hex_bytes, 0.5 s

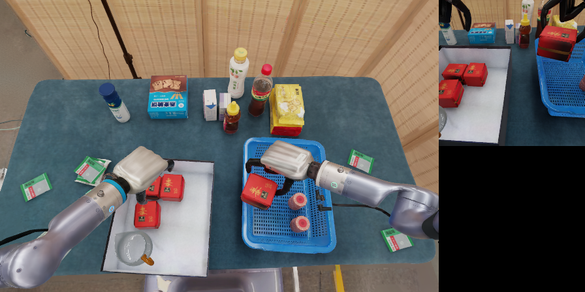R 125 621 189, -45 80 -41, -78 -12 61, 79, tips -24 77 130, -35 142 136, -34 80 85, -48 80 71, -62 79 58. L -144 618 176, 9 99 -9, 55 3 83, 87, tips -5 73 137, 7 147 142, 19 78 94, 34 77 79, 51 79 68. Camera 831, 2 91 42, 100 -2 0

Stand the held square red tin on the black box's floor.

869AB479E68F793A20AB380080080080080080080080080080080080080080080075497B79F7D378147F16D800800800800800800800800800800800800800800800
